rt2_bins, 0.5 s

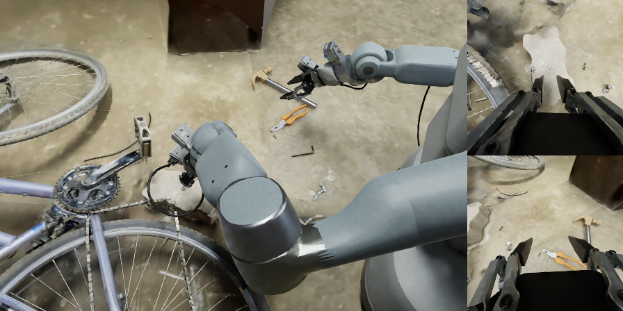R 453 -281 198, 73 1 -69, 1 -100 0, 75. L 587 154 171, 37 -6 -93, -18 -98 -1, 25. Camera 247 559 1052, 24 -51 -83, -90 -43 0

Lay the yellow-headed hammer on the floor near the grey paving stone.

0 141 94 108 128 147 113 100 113 129 148 127 118 112 191
